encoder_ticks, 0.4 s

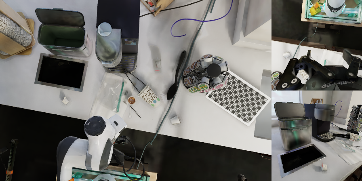R joints -2 -36 3 -131 -7 83 -6, 302 -31 343, -22 -15 -96, -11 99 -13, 88. Camera 442 -100 1526, 9 1 -100, 16 -99 1
2027,1640,2081,553,1967,2991,1982,88

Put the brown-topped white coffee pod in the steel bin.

2013,1670,2072,521,1977,3089,2040,76
